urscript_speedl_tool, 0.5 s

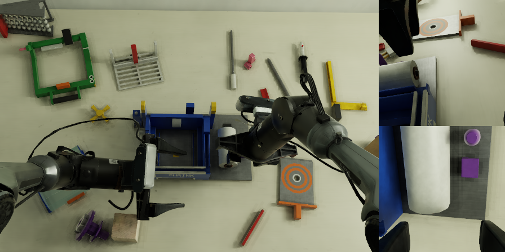R 143 769 278, -22 97 -1, 97 22 -1, 55. L 6 751 227, 91 41 7, -4 24 -97, 98. Camera 849, 3 91 42, 100 -4 0

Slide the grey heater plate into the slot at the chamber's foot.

speedl(in_tool([-0.080, 0.110, -0.028, -0.18, 0.03, 0.09]), a=5) # right
rq_move(158) # right
speedl(in_tool([0.000, 0.000, 0.000, 0.00, 0.00, 0.00]), a=5) # left
rq_move(0) # left
